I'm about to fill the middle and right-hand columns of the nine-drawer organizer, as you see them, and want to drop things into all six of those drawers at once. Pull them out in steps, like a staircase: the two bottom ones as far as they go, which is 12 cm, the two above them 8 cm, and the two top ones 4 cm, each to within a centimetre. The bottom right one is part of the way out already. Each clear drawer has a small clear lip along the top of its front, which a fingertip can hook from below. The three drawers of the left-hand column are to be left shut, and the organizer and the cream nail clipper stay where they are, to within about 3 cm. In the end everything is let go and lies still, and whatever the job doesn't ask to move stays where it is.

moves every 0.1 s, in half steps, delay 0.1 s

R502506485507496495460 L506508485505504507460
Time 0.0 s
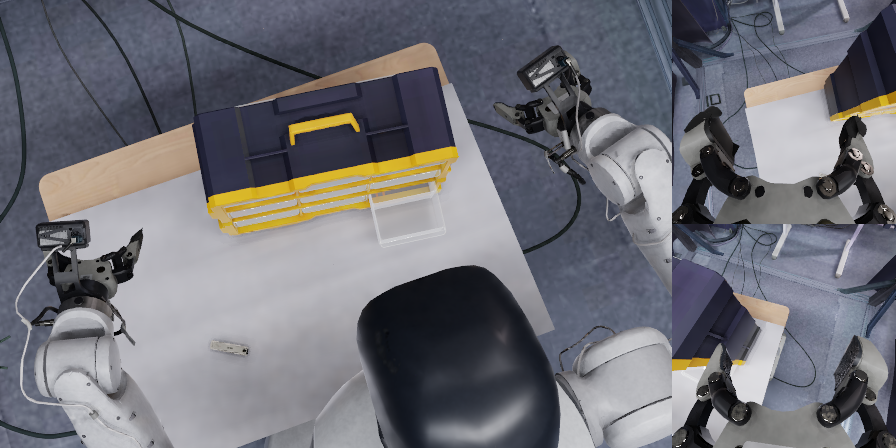C581 R573873363451556566580500560121e641852251 L411871304492557582600500509121e456865190

R504512468516494493460 L513514468507508516460
R505526443523490488460 L534534453509512524460
R504536429528486484466 L550544448514516531465
R500546415531484481478 L575558453516520532477
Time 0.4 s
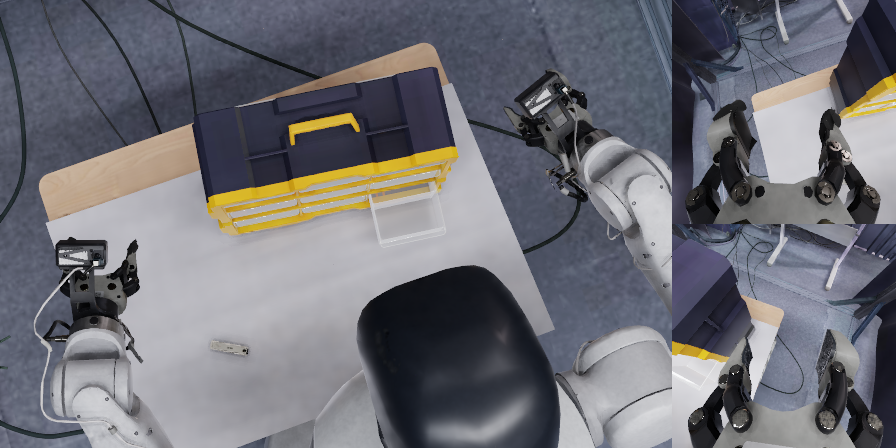C581 R574875356451549572576484563072e642850241 L415874298490549587599515503072e463863180

R498550411535484479490 L590562464517522535489
R491554407533484478500 L598560477519524536500
R486554407532484479500 L600560486517522535500
R481554409534482480500 L602562494517522535500
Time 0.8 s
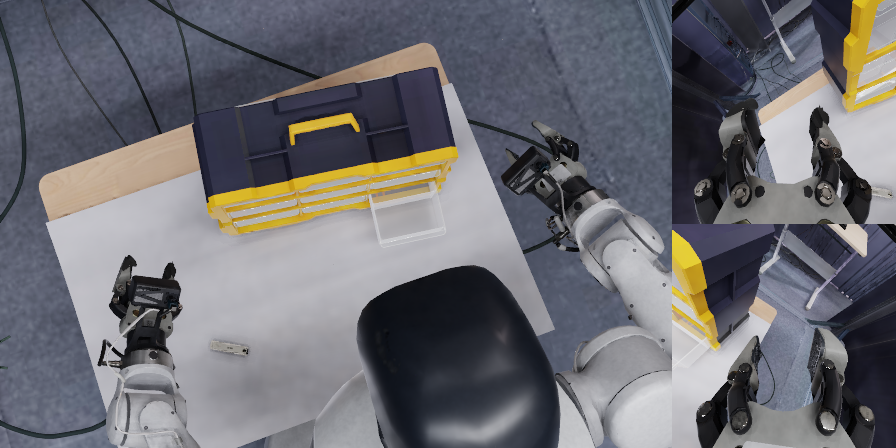C581 R573882340449535578564455562056e644845223 L431883293491532594590543493056e474858165

R481558409532482479500 L603560501518524538500
R477560411532484479500 L600560506516524537500
R474558416534484480500 L599556508517524535500
R470560419534484480500 L598552514519522536500
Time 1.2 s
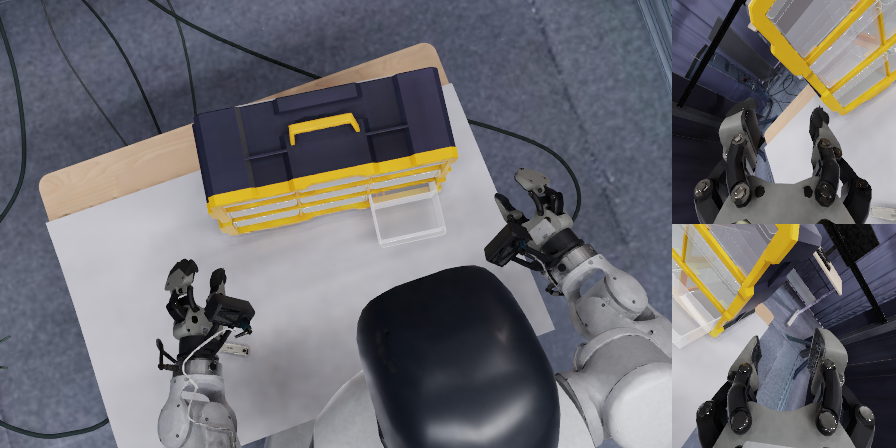C581 R568891324443521580548430552056e642841214 L450894293499518598572568488056e474855161

R468560422535484479500 L597552520519522539500
R461560427535484479500 L596550525519524539500
R458558432535484479500 L594550526519524539500
R455558438537482480500 L592548529520522537500
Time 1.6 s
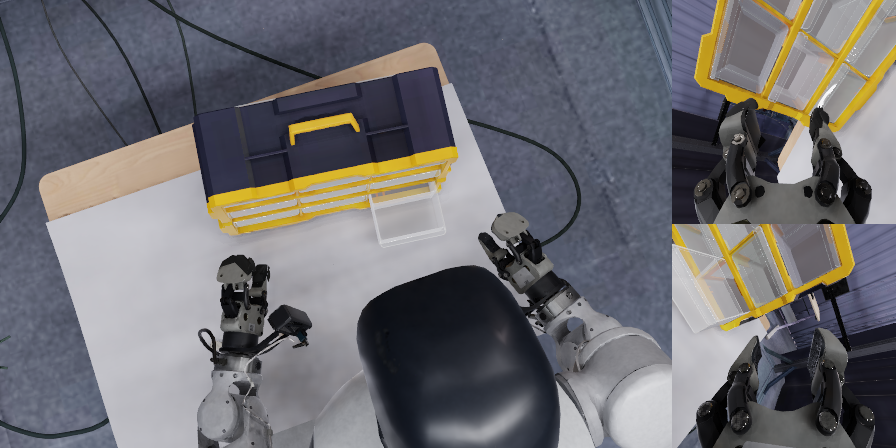C581 R562902308436509577530411534056e637845212 L469904297512505599547588490056e473859168

R452560443537482480500 L591550531520522537500
R443562454537484480500 L590550535519522539500
R438560460536484481500 L587552538519522539500
R443552479532488484500 L573544537518518533500e478522587
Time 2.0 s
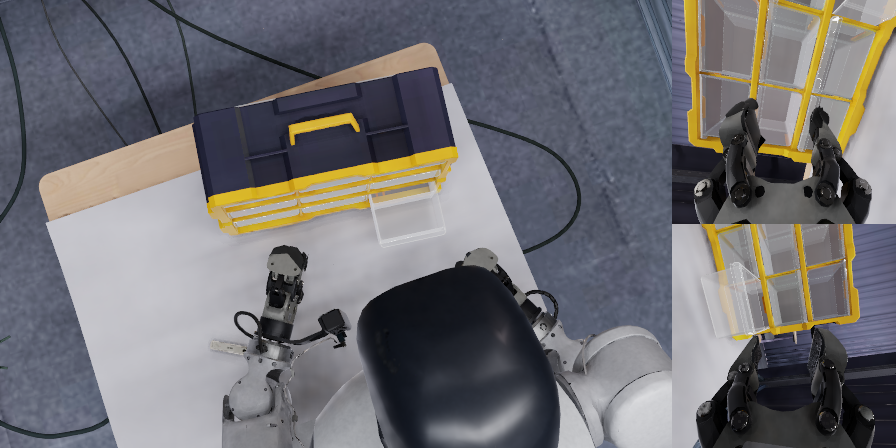C581 R551913296427498568512401510056e628854212 L488914303528496596518598499056e473865181

R448546491528490486500e429546512 L561540535515516529500e471516583
R460532502520492489500e441534510 L546530524510516522500
R474522508514496492500 L529522519506510513500
R491510508508500498500 L515510511505506507500
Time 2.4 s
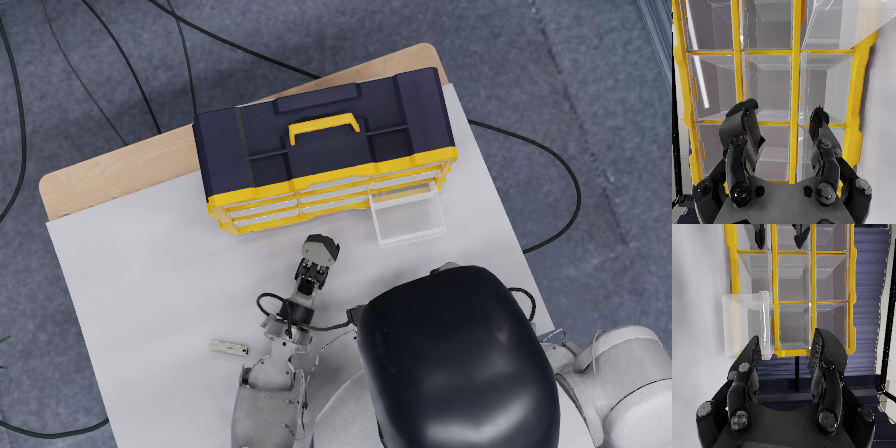C581 R541921293421494561503400493056e615862214 L498921308538492592501600508056e469868195

R498504508 L508506502e480498514
R503500506e509500505
R504500505e527498513
Re536498518
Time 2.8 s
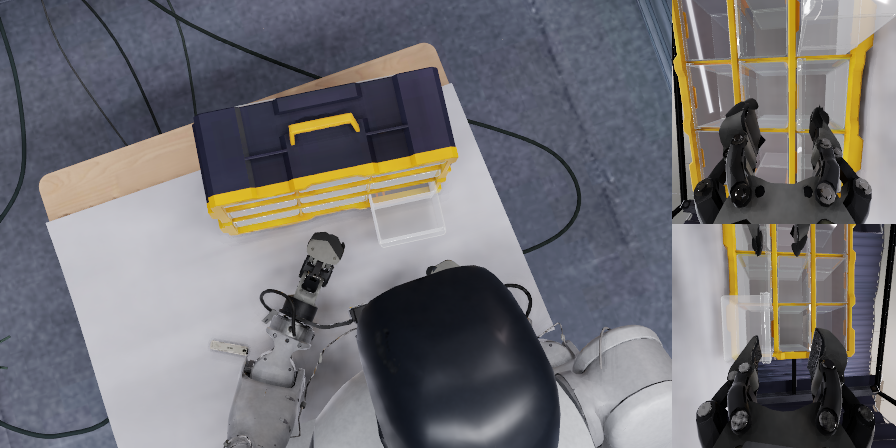C581 R540922294421492561503400491056e607864212 L500922309540492591499600509056e466868199

Re536498518
Re536498518
R500500500500500500500 L496502519
L493506537
L494506547
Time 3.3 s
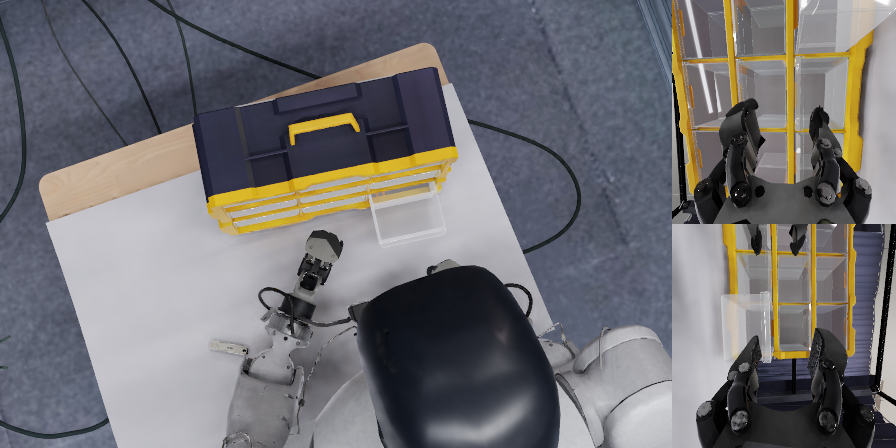C581 R540922294421492561503400491056e607864212 L499923311540492591498600509056e466868201

L496506548500498500500e487496559
L495504545e482492556
L501502539
L498498529
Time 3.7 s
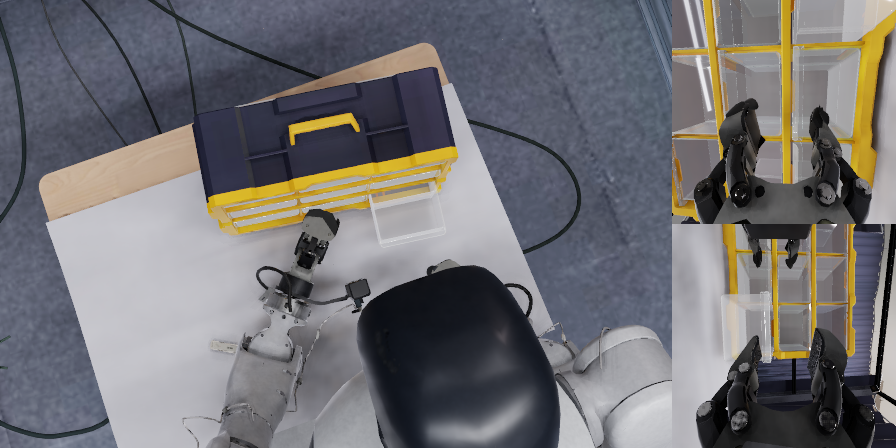C581 R540922294421492561503400491056e607864212 L497924320539492592499600509056e464867212

L501492519
L502488508
L503480502e469496489
L502484497e470496492
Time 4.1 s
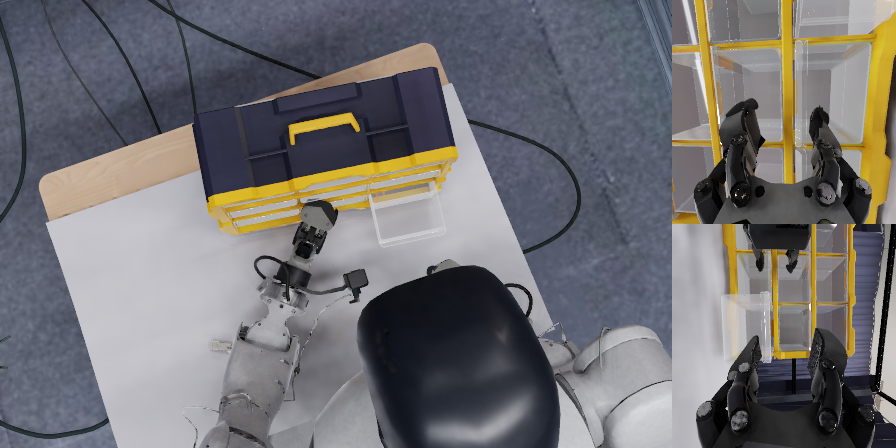C581 R540922294421492561503400491056e607864212 L497923323539493592498600508056e464867214

L507490495
L504490493
L506490485
L511490465
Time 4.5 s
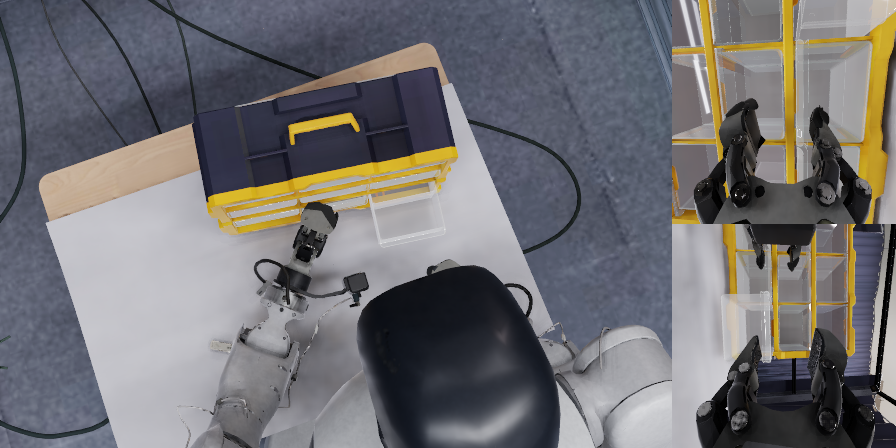C581 R540922294421492561503400491056e607864212 L497922321540494592497600508056e460866212

L513490452
L515490442e471496458
L517490438e468492459
L521490434
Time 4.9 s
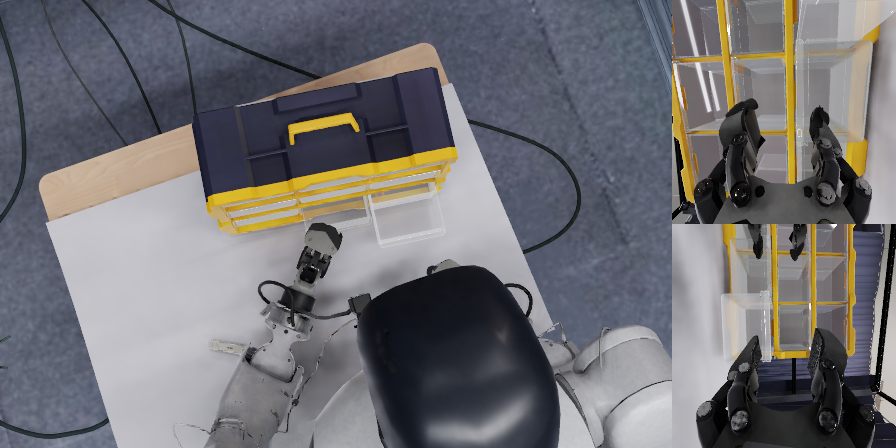C581 R540922294421492561503400491056e607864212 L499923311539494592497600508056e457866204

L521490434
L519490437
L519490442
L518490457e484492479
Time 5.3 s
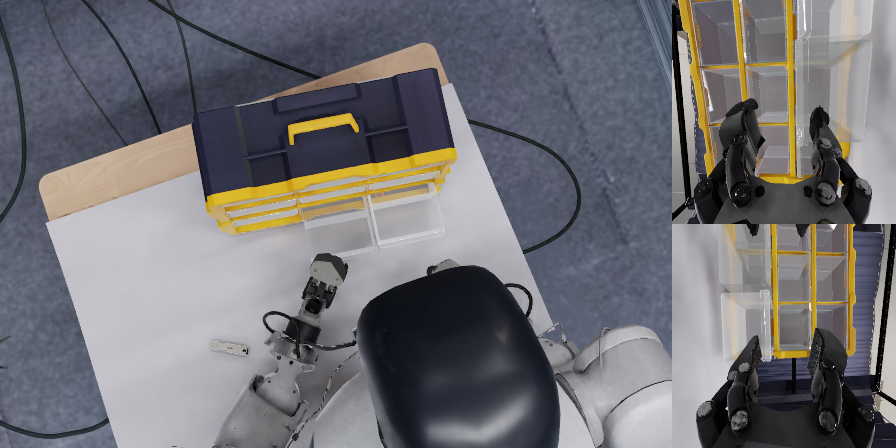C581 R540922294421492561503400491056e607864212 L501923299539494592497600508056e453865196

L515490469e482492492
L512498486
L509508496
L508510493
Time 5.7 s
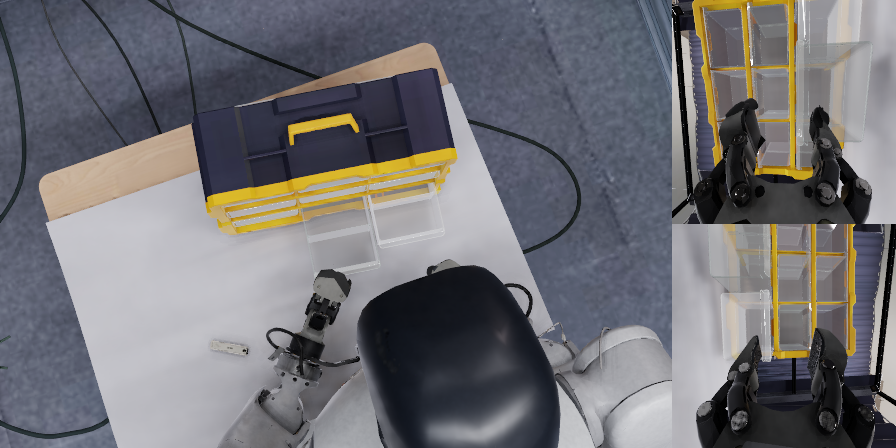C581 R540922294421492561503400491056e607864212 L503923293539493592498600509056e452864194

L509508484
L509502468e488494493
L513502452e463488513
L516488456
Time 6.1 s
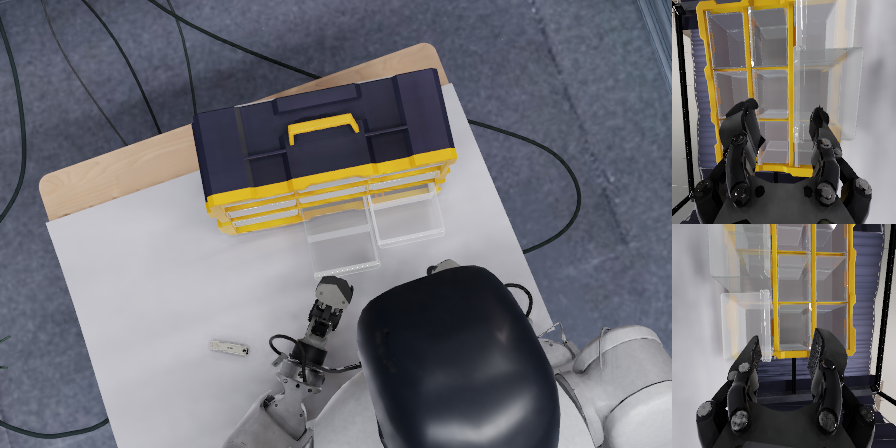C581 R540922294421492561503400491056e607864212 L503924289537492592498600509056e451864195

L518472469499506502500
L512478484
L507490492
L503498499
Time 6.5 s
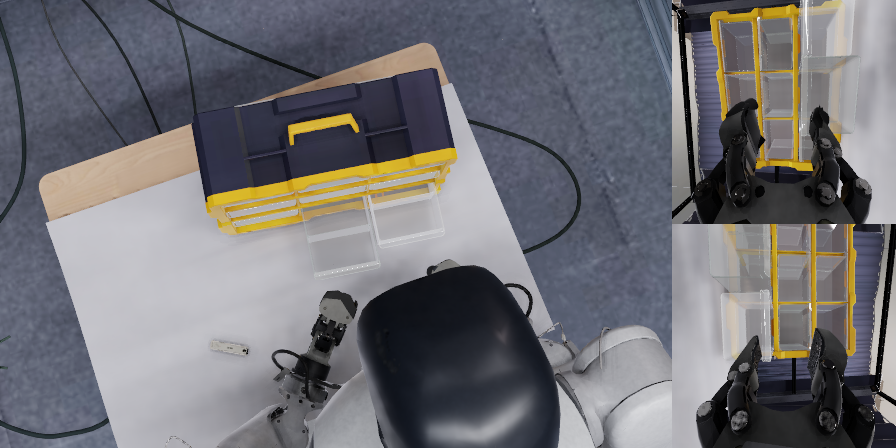C581 R540922294421492561503400491056e607864212 L505920284539493592498600509056e443861198

hold
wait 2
R494506519498500499500 L502486501503502499500
R487512539497500498500 L502472501
R485512551497500498500 L501454507506504501500
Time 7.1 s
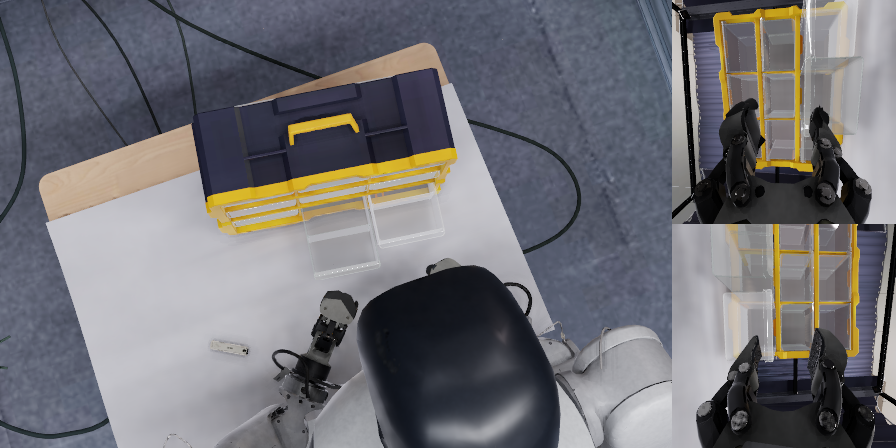C581 R540923296421493561502400492056e607864213 L505919284540492592498600509056e441860199

R484512553497502498500 L500442512508504502500e452472540
R487506548 L499436527510506503500
R488500541 L497438537510508503500
R492496530 L490450554510506503500
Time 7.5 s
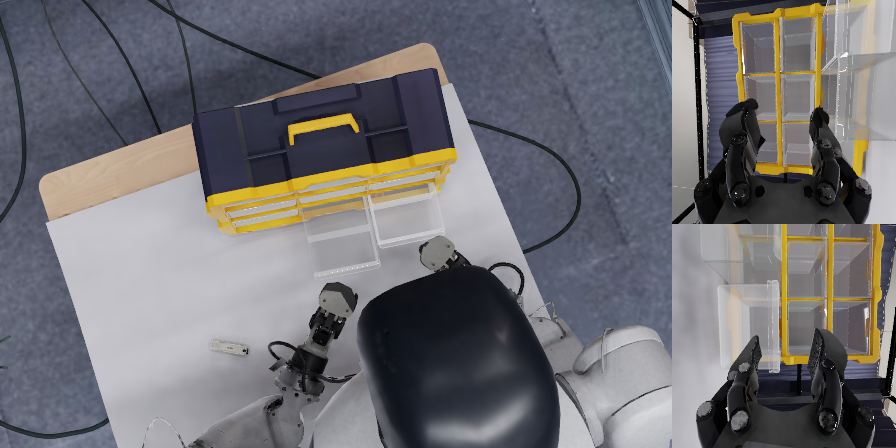C581 R537925305422496562501400494056e606867219 L505908288542488590497599514056e434855205

R495492520e516502521 L487460564511504501500
R497486510e525498509 L486472570511504501500
R498480503 L488480574510506503500
R499486497 L488488567510504503500
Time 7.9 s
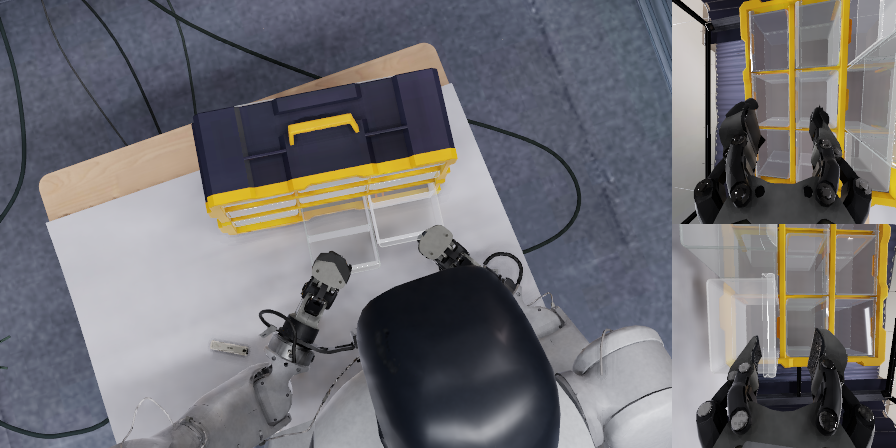C581 R537924309422496562501400495056e608868222 L502901300546484587496598520056e432853211

R499490497 L487492559508504502500
R500490491 L492498542506502501500
R504490481e522492498 L495496529
R506490473e526490494 L501498514
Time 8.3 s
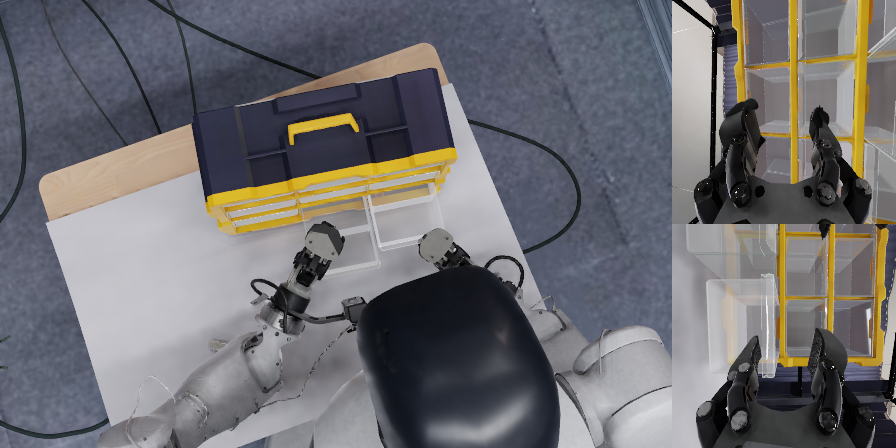C581 R537923307422497562500400495056e609867220 L500900310548480586495597525056e434853218

R506492469 L502498505
R505492471
R503492474
R502500488
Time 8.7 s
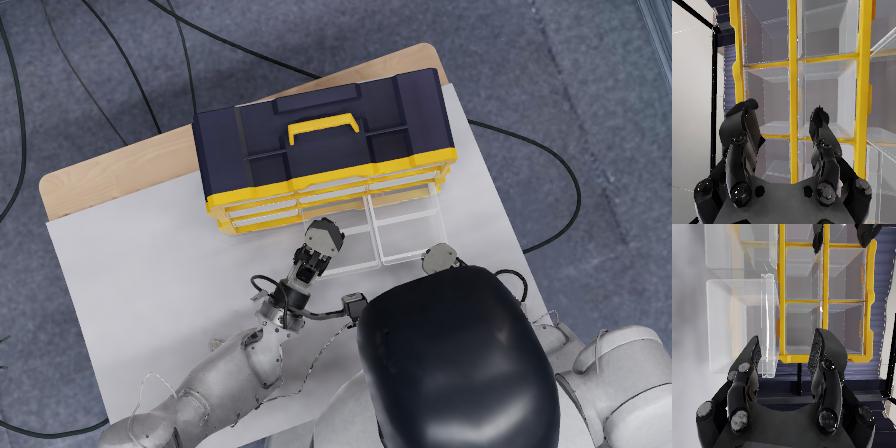C581 R538924300422497562500400495057e612865218 L500900311547480586495597526056e434853219

R499510497
R500510496
R501508487
R504502468
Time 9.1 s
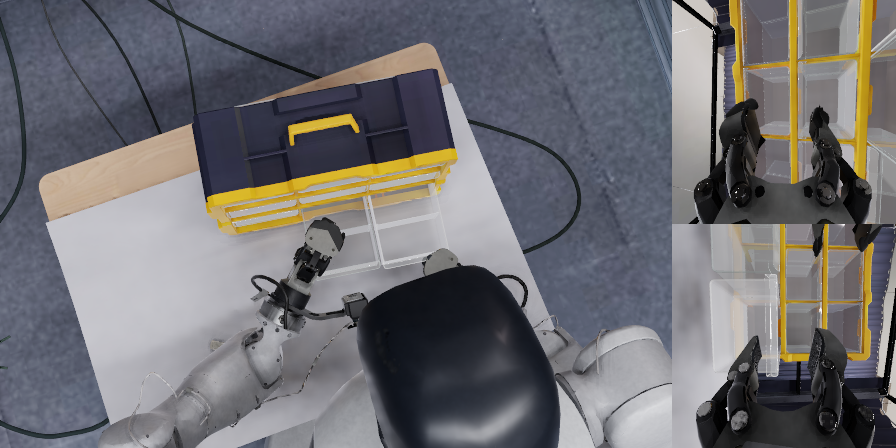C581 R539925299422495562501400494056e612865218 L500900311548480586495596526056e434853219

R508502454
R507488456
R506474469
R503480486 Le501504489
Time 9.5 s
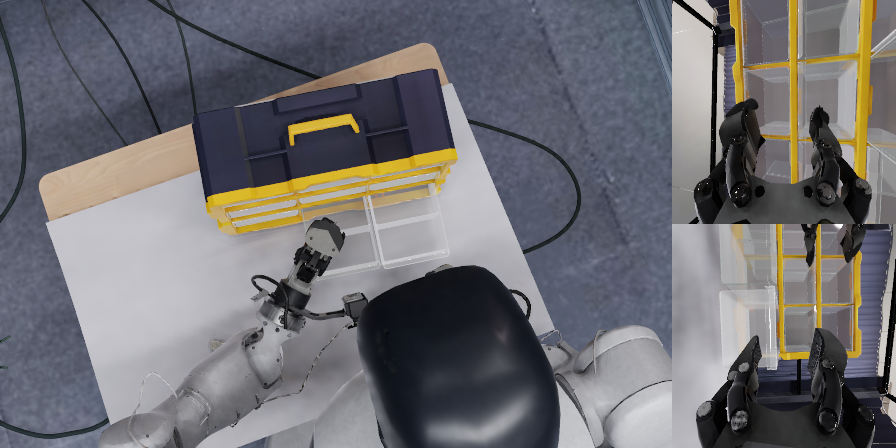C581 R540923291421495561503400495056e614863215 L500900311548480586495596526056e434853219

R505494496 Le501504489
Re502500501
Re510500506
Re510500506
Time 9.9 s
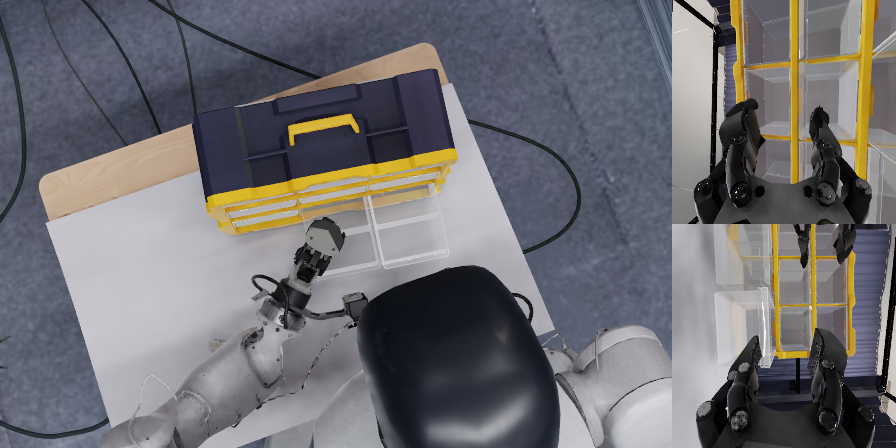C581 R540921290421494561503400495056e612861210 L500900311548479585495596526056e435854218

Re509500505
Re509500505
Re509500505
R500500500500500500500
R500486500 L493502521494502499500
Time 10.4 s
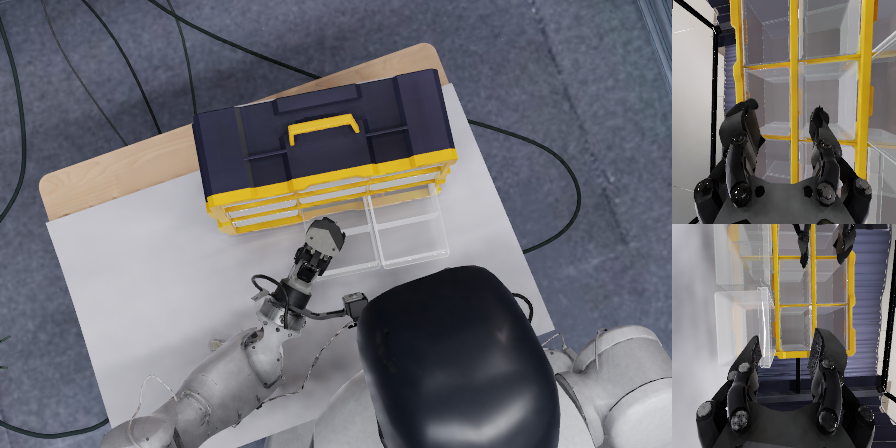C581 R540921290421494561503400495056e612861210 L500900311548479586495596526056e435853218

R499472502504500500500 L488504541488502500500
R501454507508500502500 L486496549495502502500
R501442514509502500500 L491494543
R497436526509502500500e439490458 L497494530
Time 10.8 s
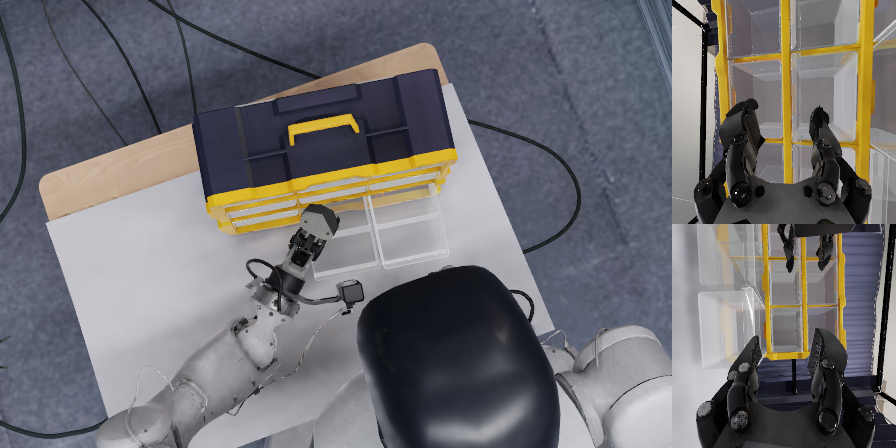C581 R540915291421492560504400492056e610860207 L498901318548484586495598520056e434852221

R498438540511504501500e430496469 L500490521e507506495
R499448559513506501500 L500484509e500506484
R494458568512504500500 L498480503
R487468575512504500500 L499486497
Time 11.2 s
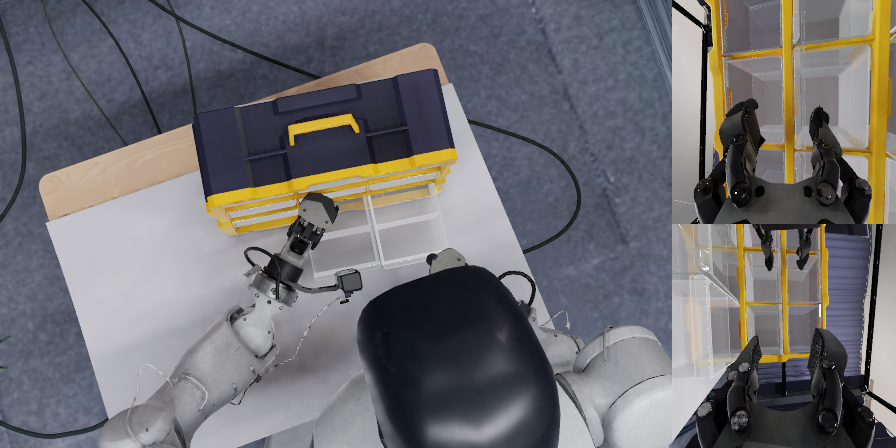C581 R539903301421487560505401485056e602861205 L498899322549484586495598521056e435852221

R483478575513502501500 L502492497
R480490564512500500500 L503492486
R482494556510500499500e552520575 L506492473
R485496538507498499500e541512558 L509492457e493506459
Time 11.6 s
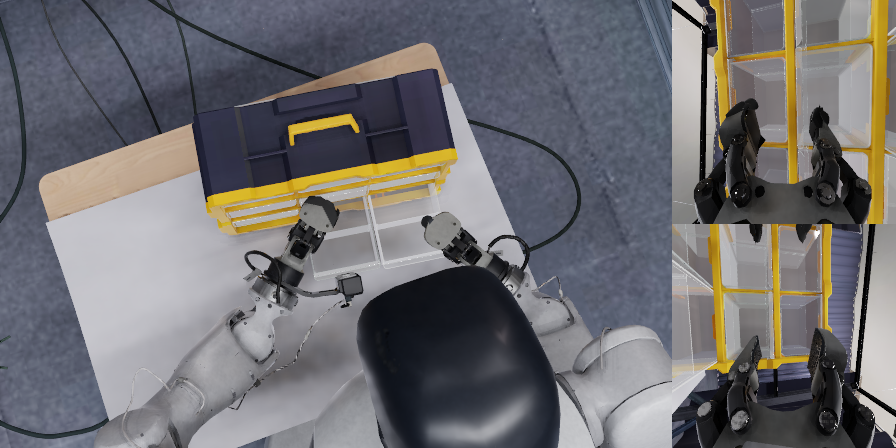C581 R537901313423482561506402479056e607865215 L498899319549485586495598520056e433852219

R487498523505496498500e512510535 L511492444e491506451
R493498512 L511492440
R500498509 L512492442
L511492453
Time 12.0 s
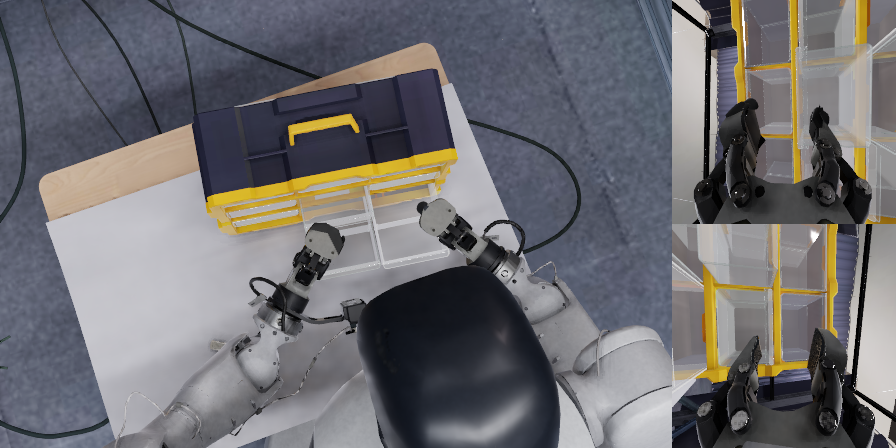C581 R535900317422481559505403476056e612866222 L500899308549485586494598520056e432853211

L508492461
L505502480
L502510497
L503510495
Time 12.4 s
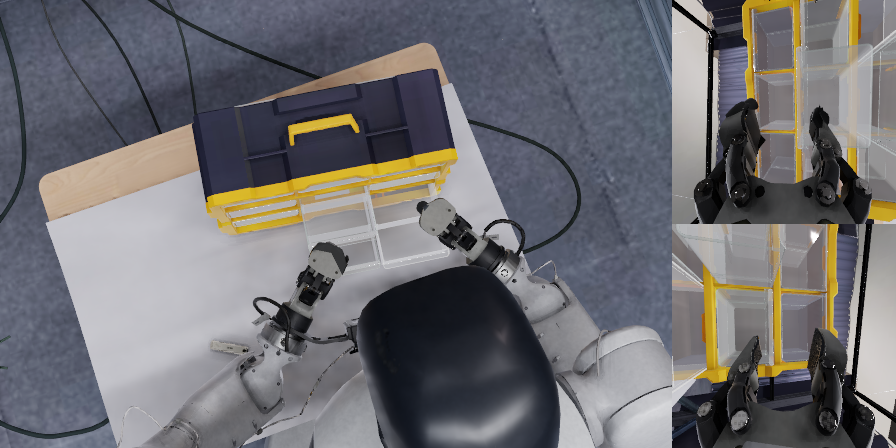C581 R535900317422481559505403476056e612867222 L501899302549484586495598521056e431853207

L504508484
L506502469
L509498457
L508486461
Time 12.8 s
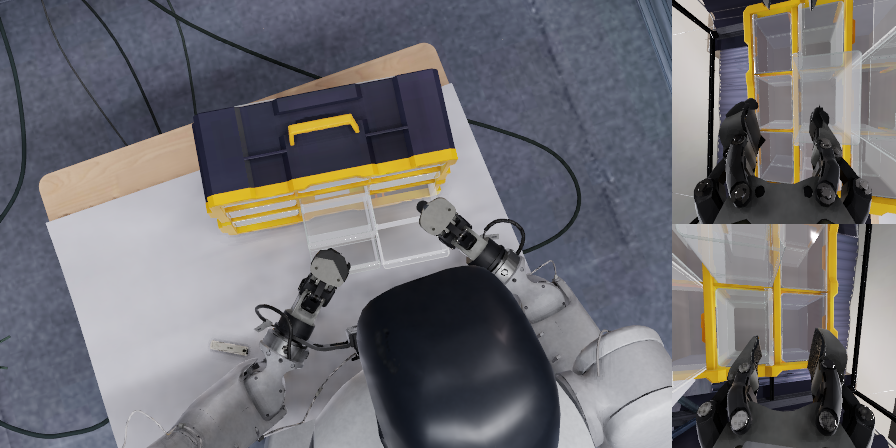C581 R535900317422481559505403476056e612867222 L502900298549484586495598521056e431853205

L506474469
Re510498506 L503478486
Re510498506 L500490496
hold
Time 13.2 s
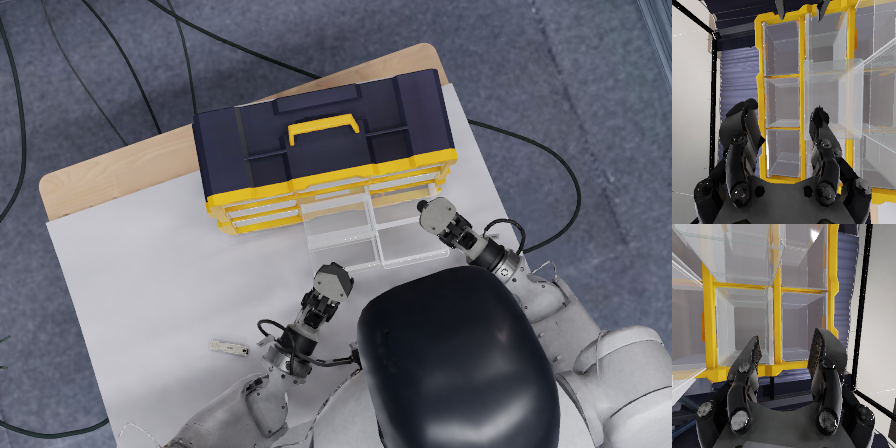C581 R535900318422481559505403476056e613867223 L504897293549484586495598521056e429851202

hold
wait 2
R495500520501492498500 L500488500
R490500538501482494500 L499476502
R491496548503488495500 L499454506503500499500
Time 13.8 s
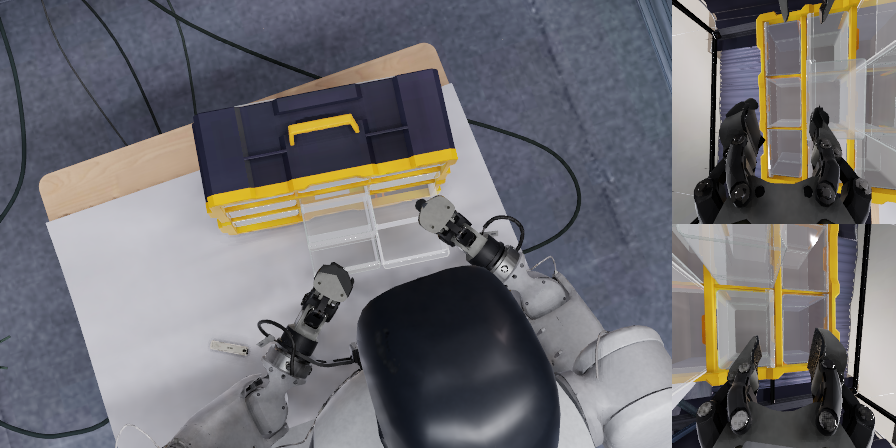C581 R534901319419482556506403476056e614867226 L504896292549484586495598521056e428851201

R491496543 L499436511
R491498527 L497432521504500500500
R495494518e514498524 L496434528
R496488507e522494515 L492446542504500500500
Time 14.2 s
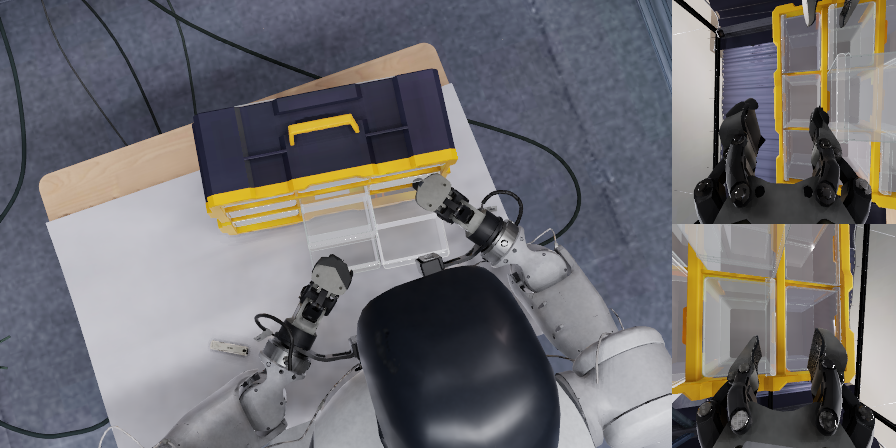C581 R533900327418482554505403475056e614868233 L503885295548483586495597522056e424847201

R497484501 L491454552
R501486498 L488470562506500501500
R502490497 L490478566507500499500
R503490486 L493490549
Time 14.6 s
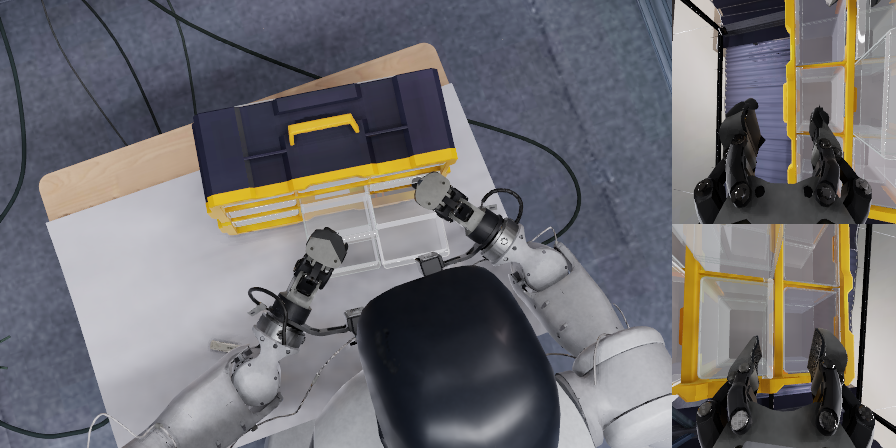C581 R533899327417484553504403476056e617867234 L501878306548481586495597524056e423845205

R506490473e521488487 L497494530
R510490455e529484477 L499498513
R512492442 L499498506
R514490439
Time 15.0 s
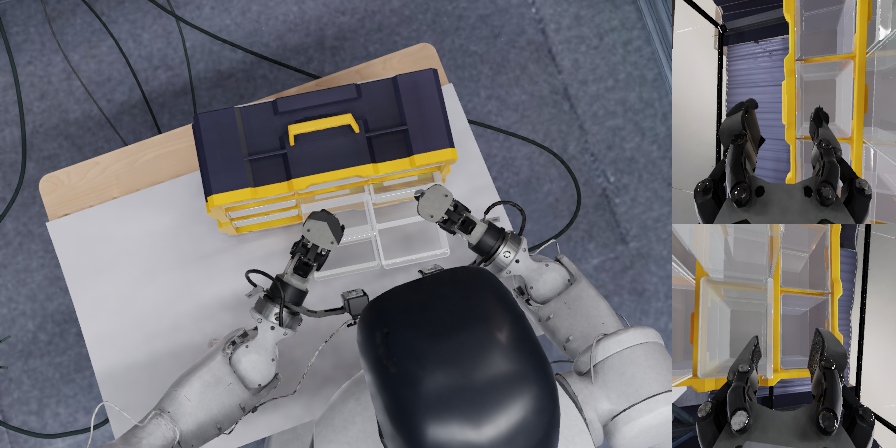C581 R534899319417483553504403476057e621865230 L500877311548480586495597525056e424846208

R514492439
R511492449
R508492461
R505500480
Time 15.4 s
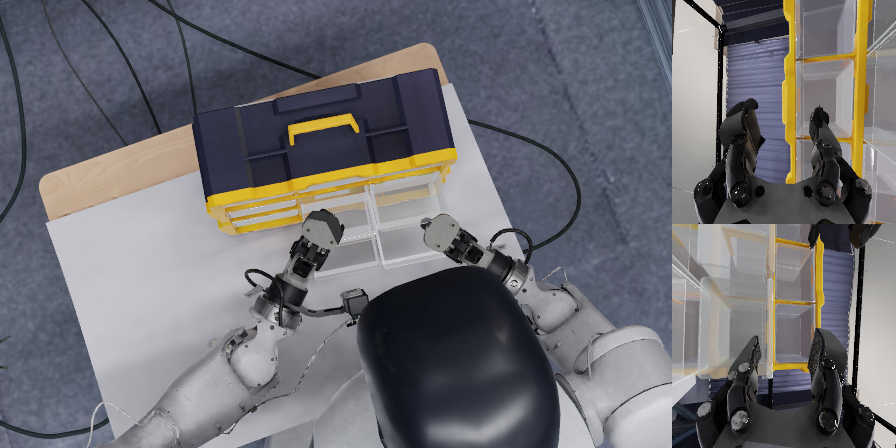C581 R536899309417484553504403476057e623862224 L500877311548480585495597525056e424846209

R503510495
R501510494 Le495494509
R502508485 Le495494509
R505504466
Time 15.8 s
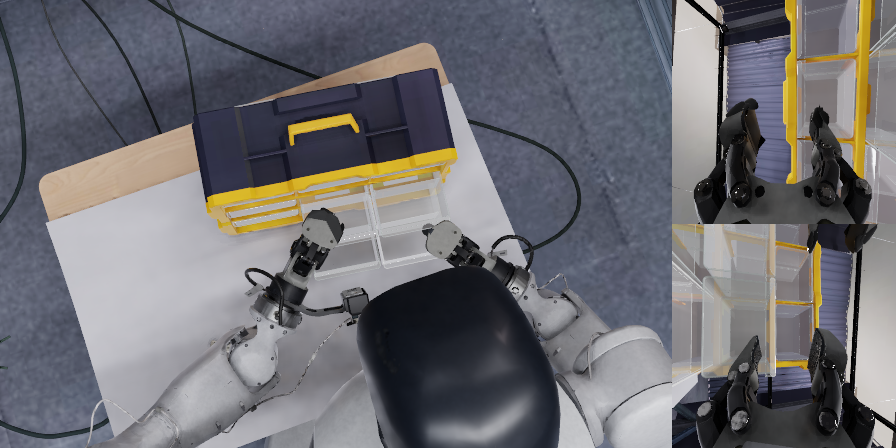C581 R537900307417482553505403475056e621862221 L500876311548480585495597526056e423845209

R510502455
R512488463
R516474477
R510482490
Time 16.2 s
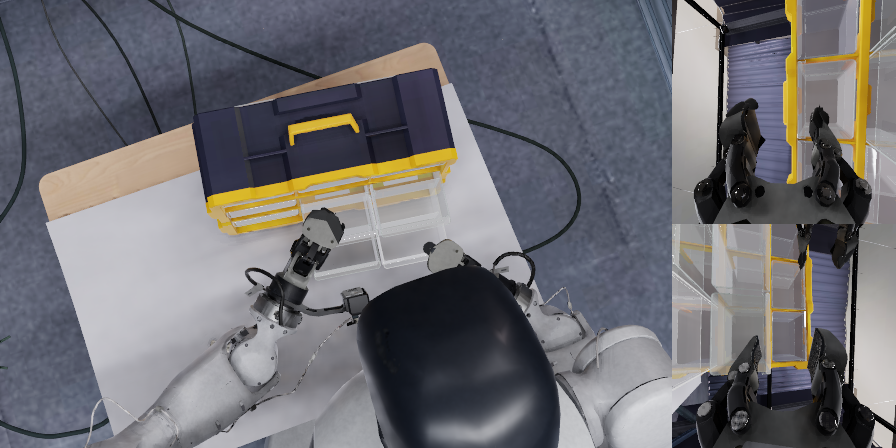C581 R538898299417482552506403475056e611861209 L500876311548480585495597526056e423845210

R503496495
hold
hold
hold
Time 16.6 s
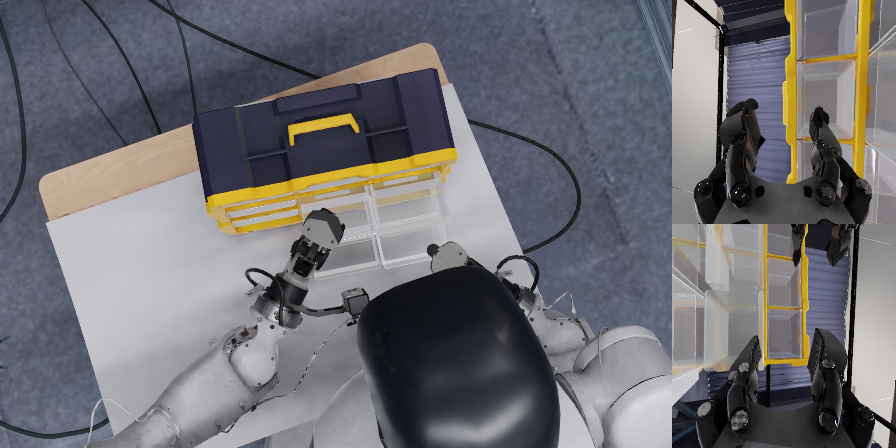C581 R538897299417482553505403475056e608860205 L500877311548480585495597526056e423845210

hold
R501488498 L495500520
R501476498 L492500539502502501500
R500454504 L494496547
R500438509 L493496544
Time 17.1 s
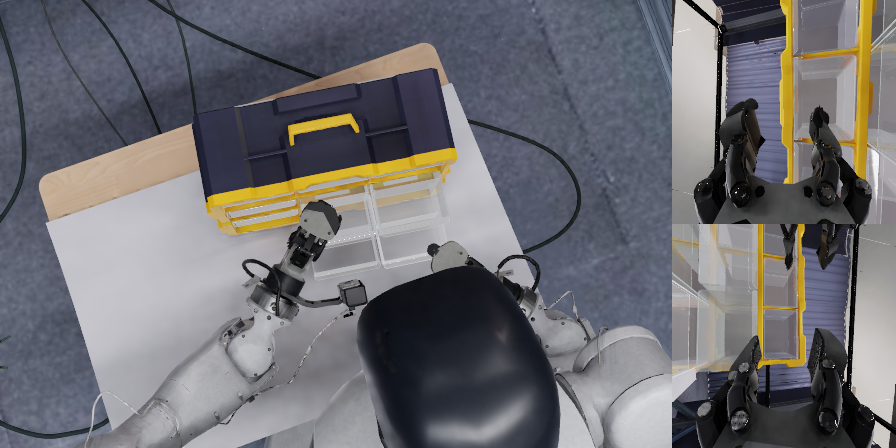C581 R538893299417482553505403476056e608858204 L498877316549480585495597525056e424845212

R498434520 L497492530
R498438529e498496495 L499490518
R493448544e496510511 L502484508
R490458554 L502480504
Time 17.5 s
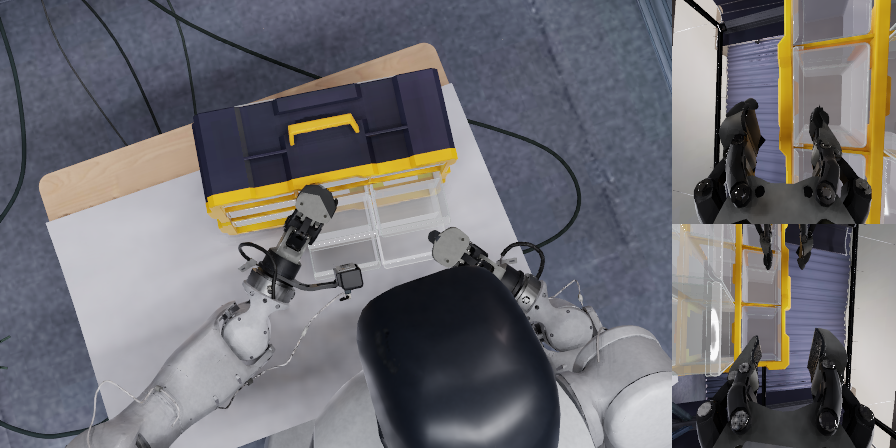C581 R538882303417483553505403476056e609857202 L497876321549480585495596526056e424845216

R489470565 L504484498
R488478569 L503492495
R491488552e522522550 L503494486
R496494532e531510538 L507494476
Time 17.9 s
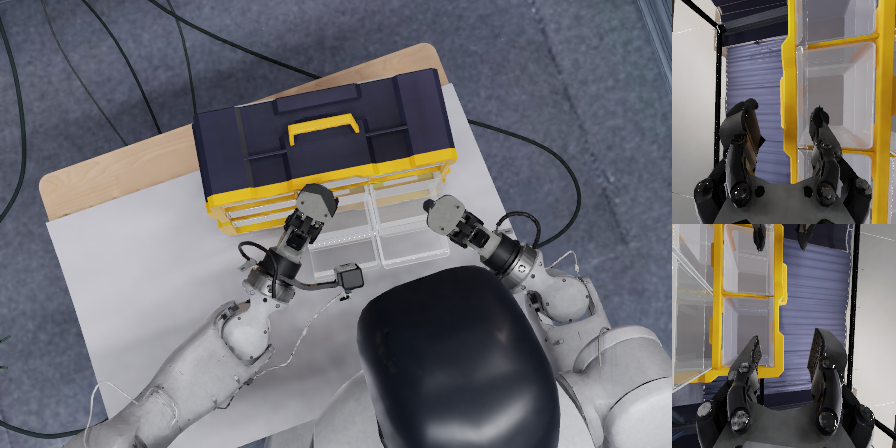C581 R535877315417482554505403476056e609861209 L498875320549480585494597525056e423844215

R495502509 L509492468
R496500502 L509492464
L508494465
Re525496512 L508494470
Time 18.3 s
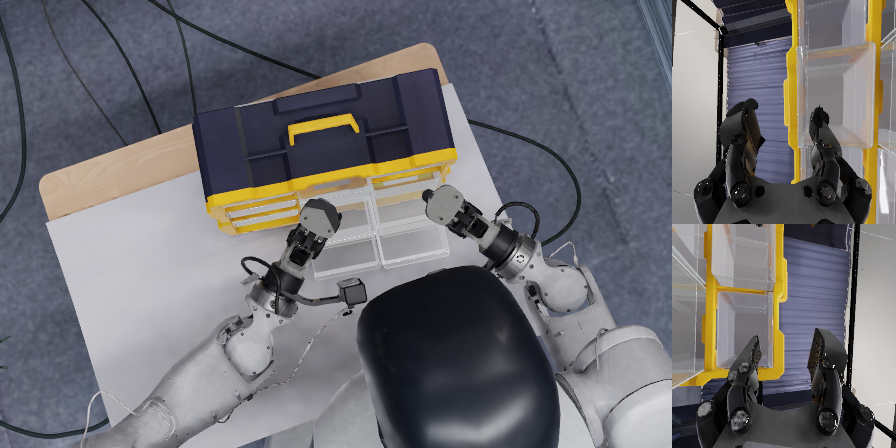C581 R535877317417482553505403475056e612863213 L499875314549480585494596526056e423844212

Re531496515 L505502482
L504512493
L503512490
L505510482
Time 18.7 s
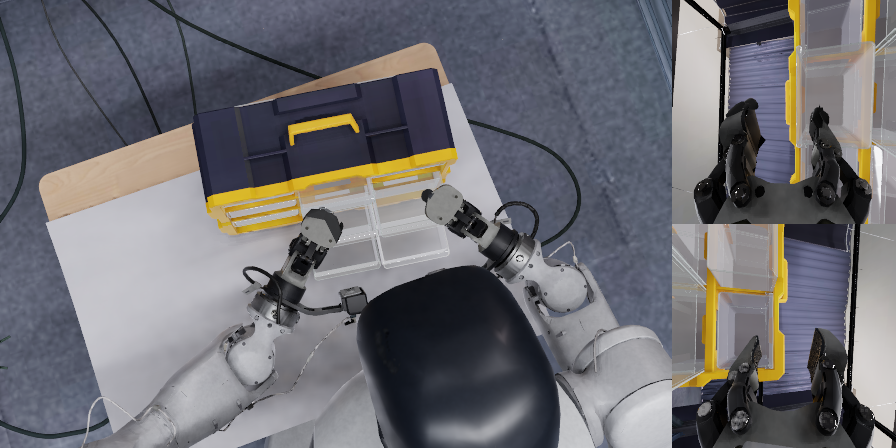C581 R535877317417482553505403475056e616862215 L499876311549479585495596527056e422844209

Re529494514 L510504466
Re534494517 L512500454
L512488459
L509476468
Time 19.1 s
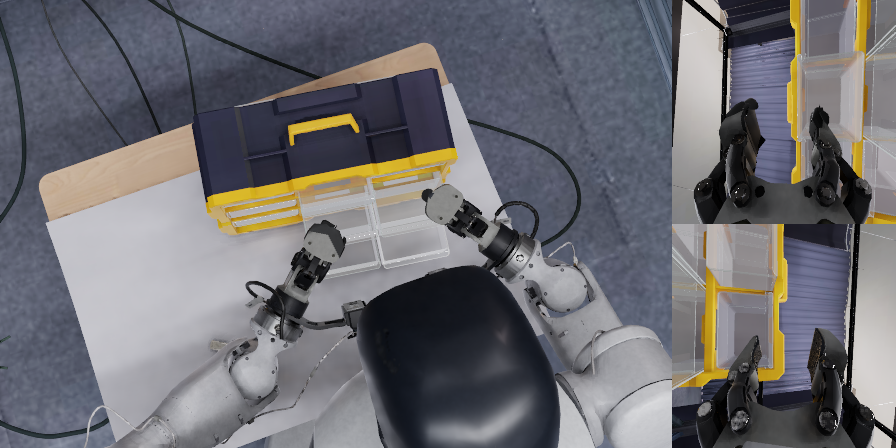C581 R535877318417482553505403475056e618862216 L501876305549479585495596527056e422844207

L505482482
Re517496510 L505494491
Re516496509 L502500497
hold
